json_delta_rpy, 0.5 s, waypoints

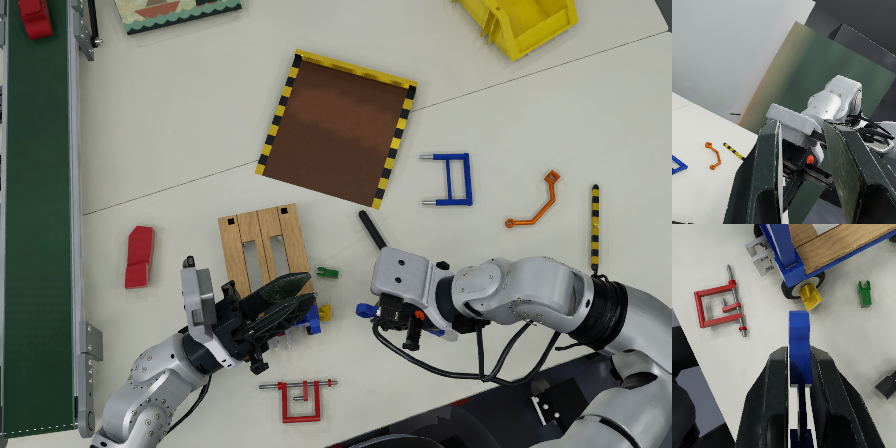R 239 -73 108, 24 63 -74, 85 -51 -16, 10. L 265 6 228, 14 -94 30, -85 3 52, 23. Camera 78 37 947, 32 -11 -94, -33 -94 0

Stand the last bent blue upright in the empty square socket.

{"right": {"position": {"x": 20.0, "y": 4.4, "z": 65.9}, "rotation": {"roll": 16.7, "pitch": 1.3, "yaw": 4.4}, "grip": 0.00}, "left": {"position": {"x": 1.4, "y": -1.8, "z": -8.1}, "rotation": {"roll": 0.4, "pitch": -0.4, "yaw": 0.3}, "grip": 0.27}}
